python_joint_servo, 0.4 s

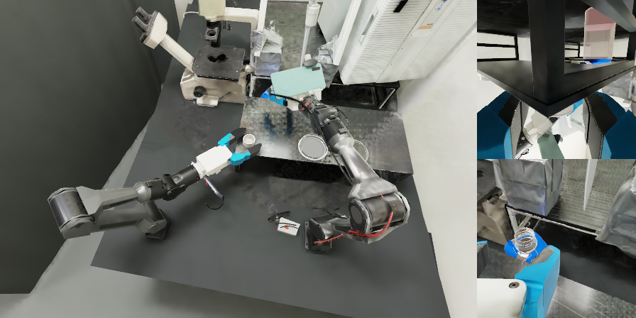R joints 20 73 -59 0 18 136, 454 -133 211, 80 24 -56, 28 -96 0, 74. L joints -46 61 -12 -1 -32 -41, 269 -29 176, 64 -76 -12, 76 65 1, 66. Camera -198 -4 907, 47 1 -88, 6 -100 2
right.servo_j([0.346, 1.275, -1.027, -0.008, 0.317, 2.371])
right.gripper.move(0.074)
left.servo_j([-0.802, 1.067, -0.205, -0.019, -0.565, -0.718])
left.gripper.move(0.066)

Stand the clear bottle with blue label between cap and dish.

right.servo_j([0.347, 1.275, -1.027, -0.005, 0.315, 2.368])
right.gripper.move(0.073)
left.servo_j([-0.795, 0.931, -0.199, -0.004, -0.434, -0.737])
